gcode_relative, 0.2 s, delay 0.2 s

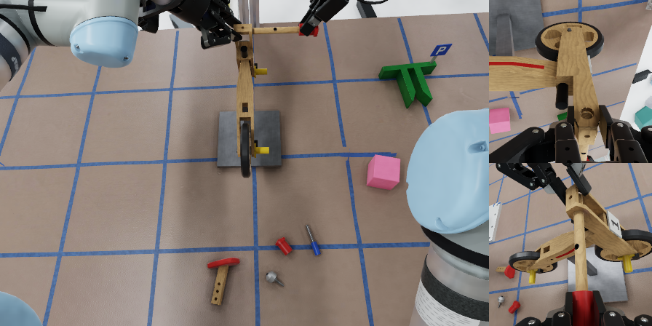R 683 -120 321, -32 59 -74, 91 -2 -41, 21. L 681 21 322, 26 -51 -82, 95 -2 31, 26. Camera 179 -17 801, 41 4 -91, -2 -100 -6

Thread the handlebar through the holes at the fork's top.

T1 G91 G1 X0.3 Y8.2 Z-0.1 A0.1 B0.0 C0.1 S0.2
T2 G91 G1 X0.0 Y0.0 Z0.0 A0.0 B0.0 C0.0 S0.0
